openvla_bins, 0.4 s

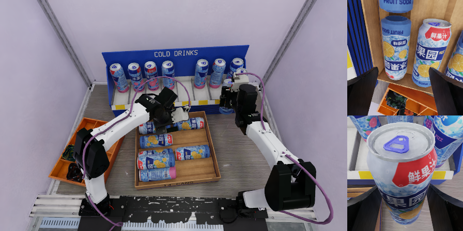R 260 -92 845, -5 -59 81, 100 -7 1, 64. L -56 40 861, 25 26 93, 17 94 -31, 79. Camera 892, -2 -56 -83

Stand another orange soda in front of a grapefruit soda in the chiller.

128 127 129 127 129 129 66 123 138 129 118 123 133 224
